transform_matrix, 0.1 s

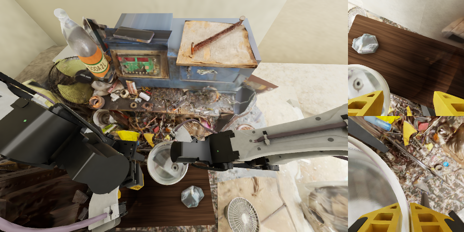R 16 -2 69, 23 43 -87, 69 -70 -16, 6. L -133 136 213, -46 -25 -85, -44 90 -2, 48. Camera -81 -2 586, 43 7 -90, 8 -100 -4
right matrix: 0.684 0.692 0.231 0.016 0.566 -0.703 0.432 -0.002 0.461 -0.165 -0.872 0.069; gripper: 0.006
left matrix: -0.768 -0.441 -0.465 -0.133 -0.365 0.897 -0.250 0.136 0.527 -0.022 -0.850 0.213; gripper: 0.048

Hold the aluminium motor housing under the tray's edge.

right matrix: 0.611 0.764 0.207 -0.006 0.652 -0.634 0.416 0.013 0.449 -0.119 -0.885 0.056; gripper: 0.000
left matrix: -0.789 -0.382 -0.481 -0.146 -0.305 0.923 -0.233 0.144 0.533 -0.037 -0.845 0.209; gripper: 0.047
